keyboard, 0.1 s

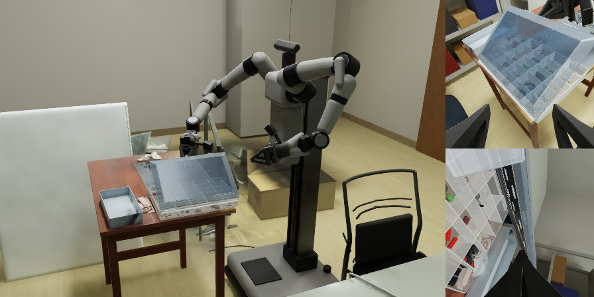R -158 657 1673, -8 34 -94, -1 -94 -34, 0. L 126 595 1525, -89 37 26, 33 14 94, 59. Camera 823, 0 34 94, 100 0 0

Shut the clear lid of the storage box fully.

R> a2 f14 w7
